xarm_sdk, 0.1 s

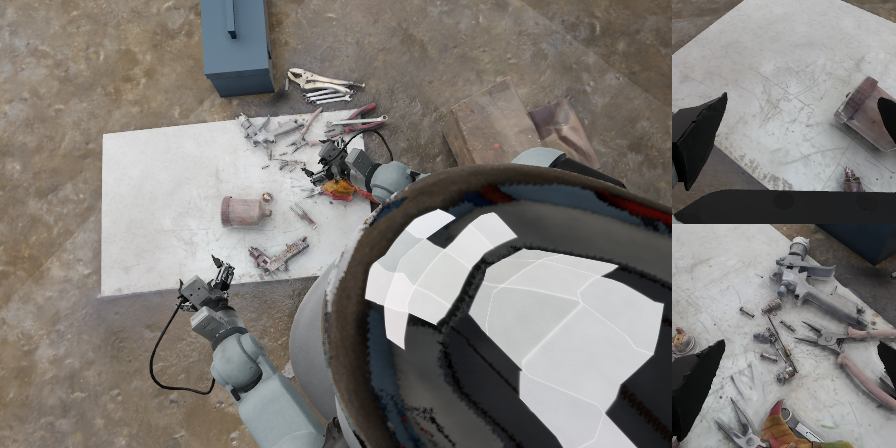R 425 -203 155, 81 12 -58, 15 -99 0, 92. L 412 214 262, 80 -13 -59, -15 -99 2, 92. Camera 126 29 1219, 11 -12 -99, -75 -66 0
right.set_servo_cartesian([425.1, -203.0, 155.1, 179.7, -54.8, 8.7])
right.set_gripper_position(850)
left.set_servo_cartesian([412.0, 214.1, 261.6, 178.5, -53.8, -7.3])
left.set_gripper_position(850)

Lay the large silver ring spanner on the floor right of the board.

right.set_servo_cartesian([423.8, -211.1, 151.0, 179.2, -52.6, 11.0])
right.set_gripper_position(777)
